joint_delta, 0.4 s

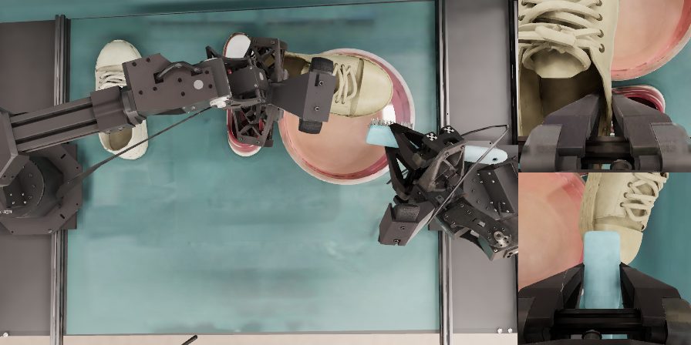R joints 25 -35 49 -59 75 27, 78 -223 246, 71 45 -54, 61 -1 79, 31. L joints 15 17 -18 1 65 26, 148 -47 225, 11 -41 -90, -97 14 -19, 3. Camera 4 -9 854, 3 0 -100, 0 -100 0

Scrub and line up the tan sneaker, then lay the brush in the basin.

R603602582339584621469 L505526459475523524497
